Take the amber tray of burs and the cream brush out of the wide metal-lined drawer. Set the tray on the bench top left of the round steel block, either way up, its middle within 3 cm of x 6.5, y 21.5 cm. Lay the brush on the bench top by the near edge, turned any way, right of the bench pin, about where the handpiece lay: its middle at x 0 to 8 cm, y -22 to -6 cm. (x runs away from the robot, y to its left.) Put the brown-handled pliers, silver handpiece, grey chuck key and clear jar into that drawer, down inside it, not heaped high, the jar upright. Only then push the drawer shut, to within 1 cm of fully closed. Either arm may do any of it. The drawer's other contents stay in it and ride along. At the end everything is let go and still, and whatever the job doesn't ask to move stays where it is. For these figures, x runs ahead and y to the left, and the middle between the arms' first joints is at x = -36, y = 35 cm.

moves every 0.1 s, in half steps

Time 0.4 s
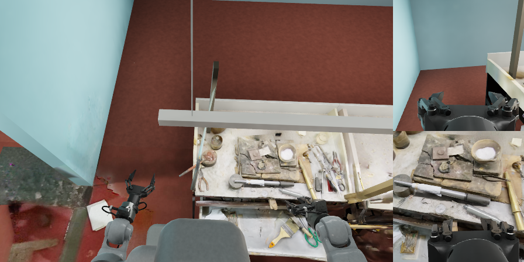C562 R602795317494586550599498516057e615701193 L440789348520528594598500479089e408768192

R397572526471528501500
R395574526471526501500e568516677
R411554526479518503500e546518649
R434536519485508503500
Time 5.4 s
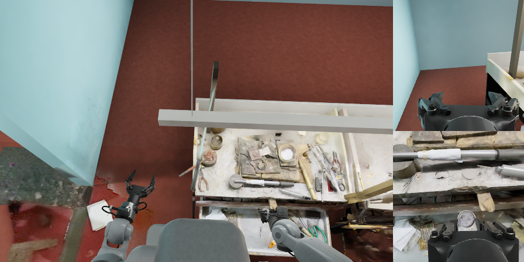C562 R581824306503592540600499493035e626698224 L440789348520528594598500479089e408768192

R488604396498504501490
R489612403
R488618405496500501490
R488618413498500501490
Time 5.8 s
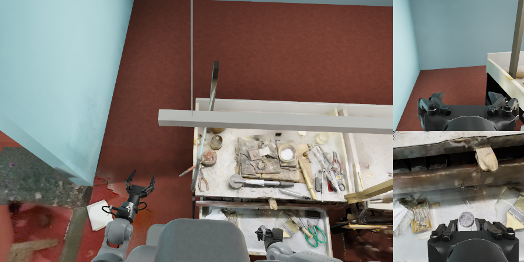C562 R580845290504590542599500489035e627704237 L440789348520528594598500479089e408768192

R488620413498498500490
R489614425
R485612437496496501490
R486592464
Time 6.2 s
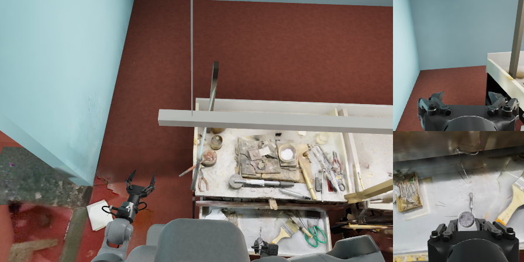C562 R580866279505590543599500488035e624719255 L440789348520528594598500479089e408768192

R487574478496496501490
R491552494e485546509
R492540498e491534496
R496522493
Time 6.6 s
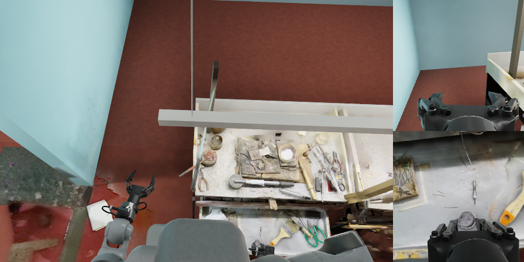C562 R579876278505591542599500489035e621728259 L440789348520528594598500479089e408768192

R496510493
R497502497
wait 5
R498502500500498500514
R498500500500498500512
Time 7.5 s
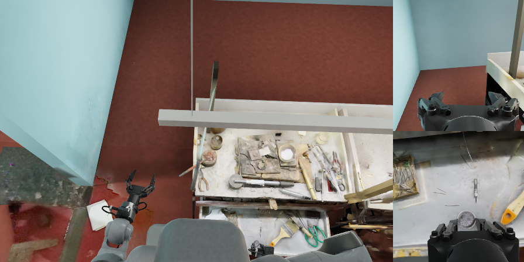C562 R578876277504591542599500490040e621729259 L440789348520528594598500479089e408768192

R500500498500500500510
hold
R501484494e510486476
R500468492e517472465
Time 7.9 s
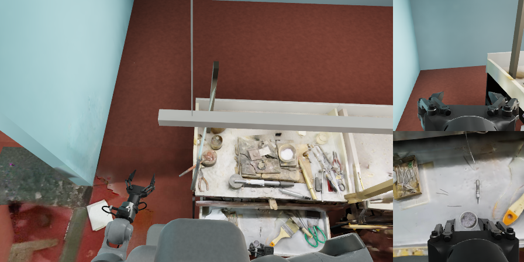C562 R577874277503591542600501490046e622727256 L440789348520528594598500479089e408768192

R514436493498514500500
R520412501498526501500
R530396530499544504500
R542392547499558504500
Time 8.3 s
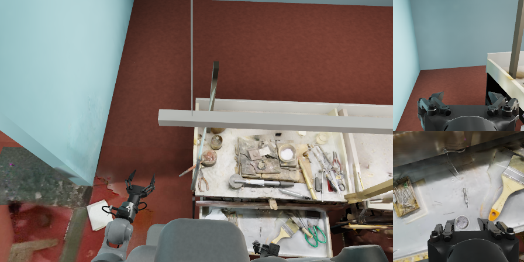C562 R581858278511592537594502467046e626714247 L440789348520528594598500479089e408768192

R544388564501562504500
R544390564501564504500
R546392573501564502500
R545396577501562502500
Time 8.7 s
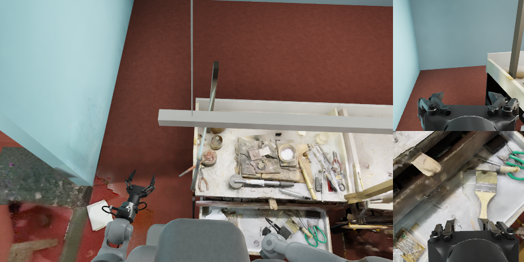C562 R590837288524594524569501427046e628702236 L440789348520528594598500479089e408768192

R549402586503560503500
R552406591503560505500
R556414598503562503500
R558420607504562501500
